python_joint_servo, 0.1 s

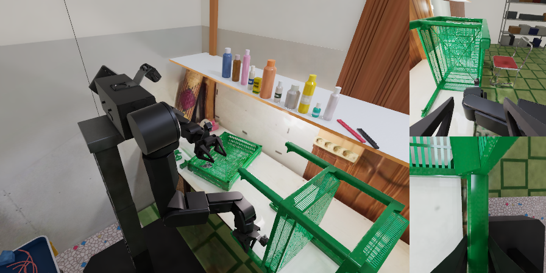R joints -5 0 -23 -76 -1 -68 62, 241 -420 17, -13 -37 -92, -99 1 14, 22. L joints 45 -13 -84 112 48 6 -22, 247 -200 359, 4 -98 -19, -100 -5 4, 63. Camera -181 -690 900, 49 66 -56, 80 -59 0
right.servo_j([-0.082, 0.003, -0.398, -1.331, -0.017, -1.188, 1.081])
right.gripper.move(0.022)
left.servo_j([0.788, -0.218, -1.464, 1.956, 0.845, 0.108, -0.377])
left.gripper.move(0.063)

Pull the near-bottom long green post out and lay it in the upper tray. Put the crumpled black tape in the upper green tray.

right.gripper.move(0.018)
left.servo_j([0.781, -0.119, -1.467, 1.869, 0.817, 0.083, -0.300])
left.gripper.move(0.064)
